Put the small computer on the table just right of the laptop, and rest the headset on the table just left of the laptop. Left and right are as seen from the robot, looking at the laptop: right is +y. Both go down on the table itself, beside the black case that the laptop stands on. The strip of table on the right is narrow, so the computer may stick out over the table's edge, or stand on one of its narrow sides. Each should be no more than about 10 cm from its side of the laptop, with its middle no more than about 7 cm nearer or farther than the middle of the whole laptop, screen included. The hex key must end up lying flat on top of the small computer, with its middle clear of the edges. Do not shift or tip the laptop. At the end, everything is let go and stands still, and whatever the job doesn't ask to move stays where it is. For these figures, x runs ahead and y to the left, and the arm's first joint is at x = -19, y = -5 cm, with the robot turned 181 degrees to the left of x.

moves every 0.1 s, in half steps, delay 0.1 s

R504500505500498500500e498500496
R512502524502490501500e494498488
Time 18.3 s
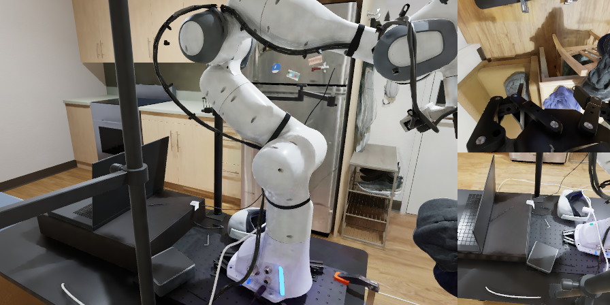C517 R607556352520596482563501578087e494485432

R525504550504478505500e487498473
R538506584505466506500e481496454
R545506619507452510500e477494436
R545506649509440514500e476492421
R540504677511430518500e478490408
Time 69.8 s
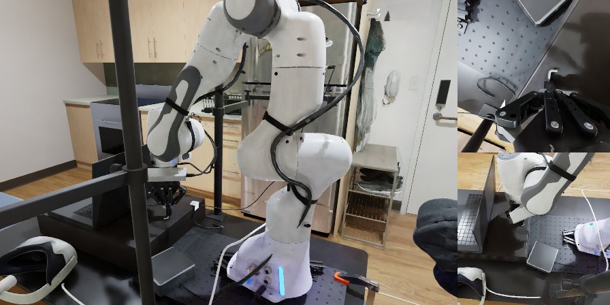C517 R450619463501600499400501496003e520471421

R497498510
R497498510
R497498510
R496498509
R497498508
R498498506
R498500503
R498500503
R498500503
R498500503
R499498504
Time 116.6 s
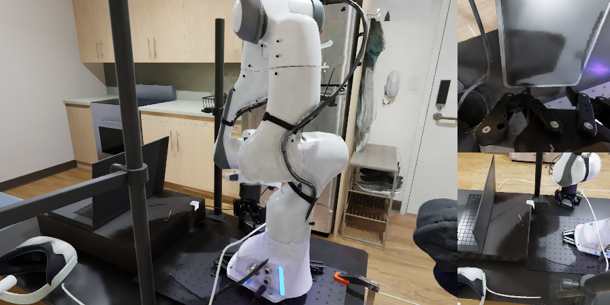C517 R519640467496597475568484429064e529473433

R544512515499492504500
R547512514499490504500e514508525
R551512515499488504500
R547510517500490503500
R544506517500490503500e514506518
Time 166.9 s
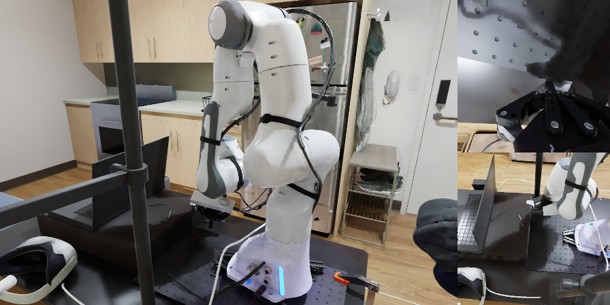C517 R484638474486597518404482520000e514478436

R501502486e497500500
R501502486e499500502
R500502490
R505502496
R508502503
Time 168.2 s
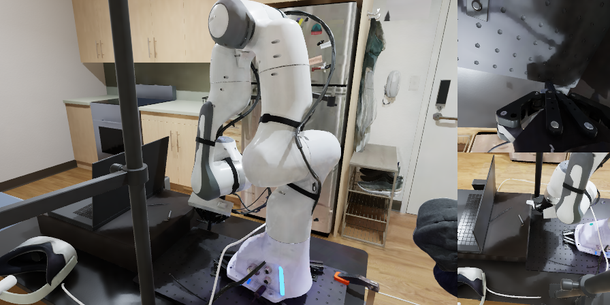C517 R483638472486597518404482521000e513478436

R505502504
hold
hold
hold
hold
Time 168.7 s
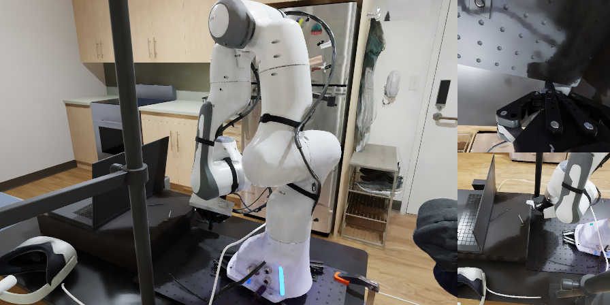C517 R484638472487597518404483521000e513477435

R500486500
R500470500
R512462511497510500520
R526458519496518502520
R538464525495528504517
R542474523495530504507
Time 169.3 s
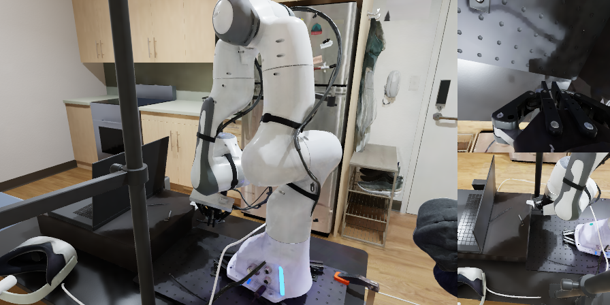C517 R486635476487597519405482526021e517475433

R539484518495528504500
R524490508495520504500
R518492503495518504500
R513492502495516504500
R513492502495516504500
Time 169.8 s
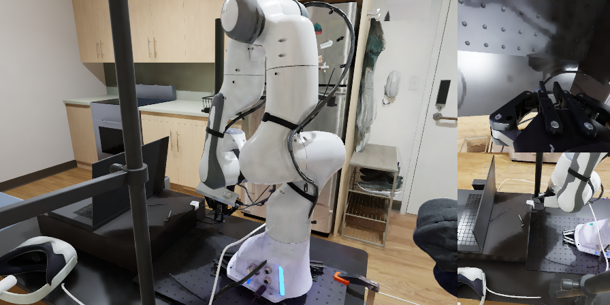C517 R492634480487597519410480538021e522474433

R513492502496514502500
R515494503494514501500
R512494504494514501500
R509494504496514502500
R505492504496510502500
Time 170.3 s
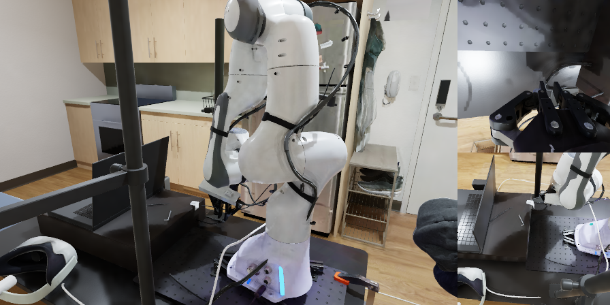C517 R495634481487597519413480545021e524474434

R500492500496506502500
R497492498
R497492498
R495492496
R495492496
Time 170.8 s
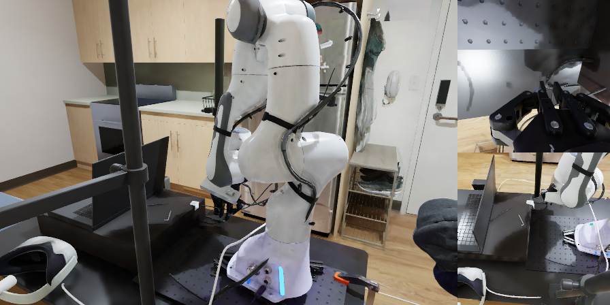C517 R496634482486597519414479547021e525474434

R495492496
R495492496
R495494496
R497494498
R497494498
R497494498
R497494498
R497494498
R496492499
R499494502
R499496502
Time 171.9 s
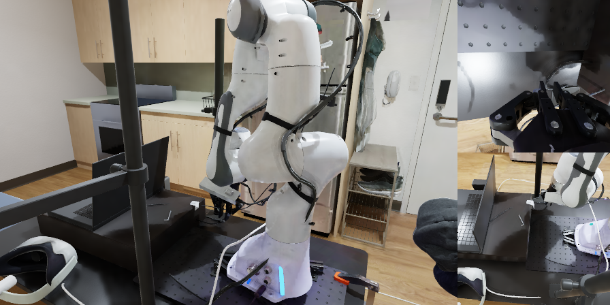C517 R495633481487597518415480548021e525474433

hold
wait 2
R499510502
R498518503
R496526505
R495532506
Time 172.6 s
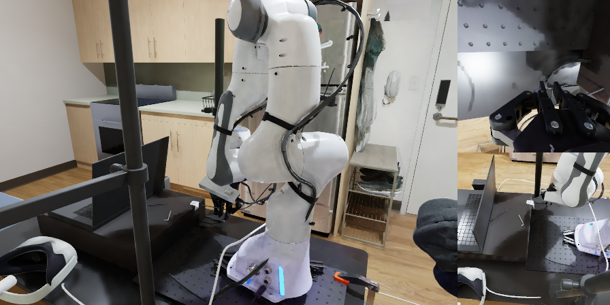C517 R495633481487598517415480548021e525474433

R494534508
R495534511
R497534510
R497534510
R499530512
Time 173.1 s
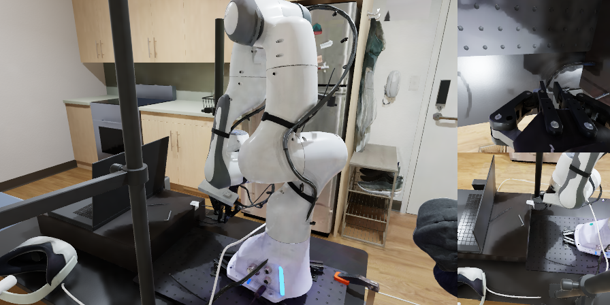C517 R494636481487598517415480549021e523476437

R500524510504498498480
R500518510504498498480
R501514508504498498483
R501512508504496498494
R504512508
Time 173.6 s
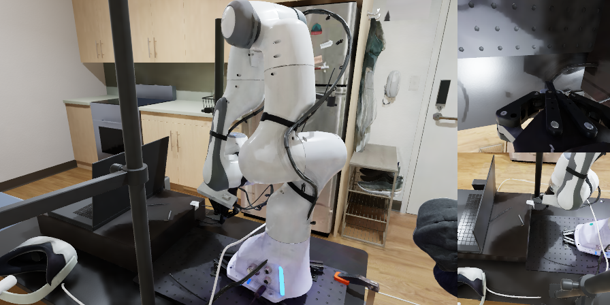C517 R494638482487598516415480550001e522477440

R504512508
R504512508
R504512508
R504512508
R504512508
R503512507
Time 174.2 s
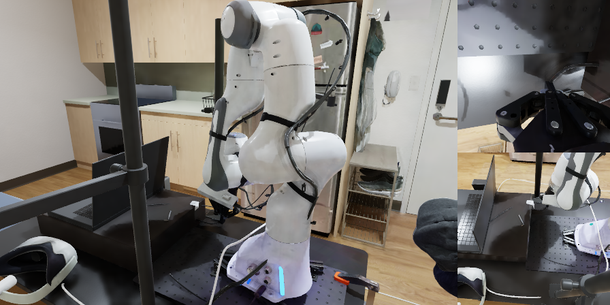C517 R494638482487598517415480549001e521477440

R500510503
R500506503
hold
hold
hold
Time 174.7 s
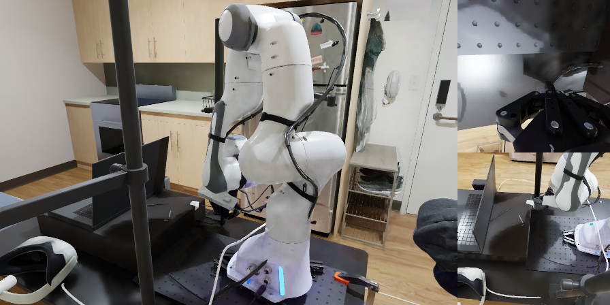C517 R494640482488598517415481548001e520479442

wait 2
R498494499e505496494
R494484498498496499500e506486475
R484470495495490496500e510472448
R475450490493484493500e519458412
R472428484490480490500e529446375
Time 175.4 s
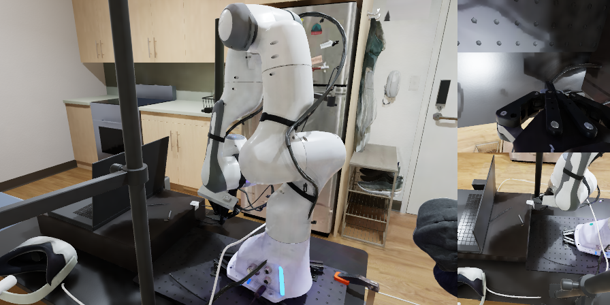C517 R493639483488598517413482545001e520478440

R469406475489478487500e540440346
R471392464488474486500e551442327
R480386456489474485500e560452319
R488388449491474486500e564466324
R493398445491476489500e563478338
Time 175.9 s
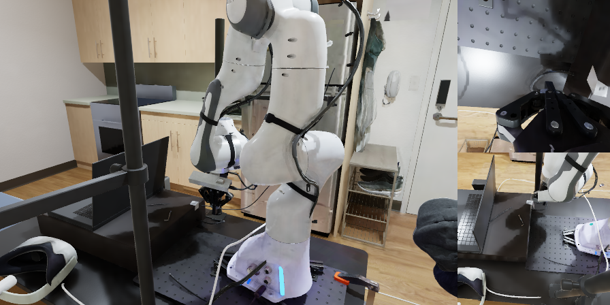C517 R486624478494600507405492531001e526470418

R500414448493480490500e557490363
R508438459494486491500e544496398
R511462471496492495500e529500432
R515480479
R516492482
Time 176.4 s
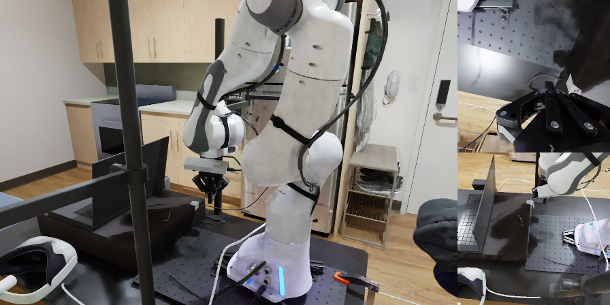C517 R484614474497600504403496523001e532468402

R516496485
R516498485
R515496486
R515496486
R515496486
R515496486
R515496486
R513496489
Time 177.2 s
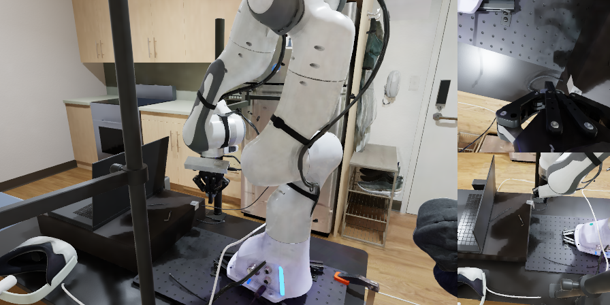C517 R485614473497600503403496522001e533468401

R510494493
R507496497
R507498500
R506498502
R506500502
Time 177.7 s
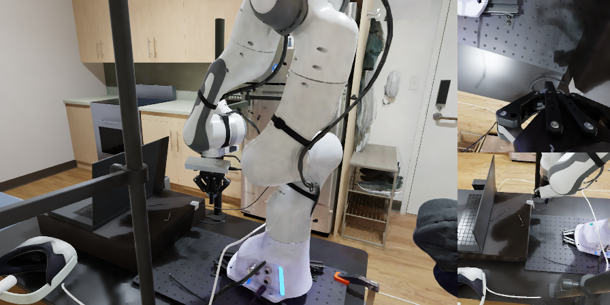C517 R486613471497600503402497522001e534468399

R503500502
R503500502
R503500502
R503500502
R505500504
R503500502
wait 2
R472498494500494497520
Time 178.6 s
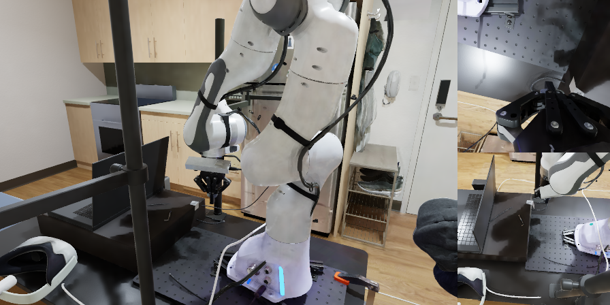C517 R486613472498600503403497522001e534468399

R443496491500488497520
R422496488497484498517
R405496488497482498506
R393500487494480498500
R395504488494482498500
